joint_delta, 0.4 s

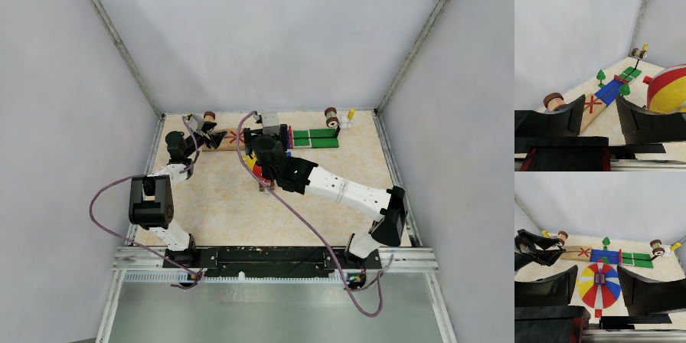R joints 62 91 86 -12 54 12, 332 19 345, 98 12 -18, 12 -99 0, 80. L joints 1 96 49 54 47 -5, 456 196 235, 70 -71 8, -71 -70 0, 61. Camera -156 12 972, 49 4 -87, 1 -100 -4

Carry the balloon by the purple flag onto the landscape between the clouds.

R496492420578517496501 L500500500500500500501
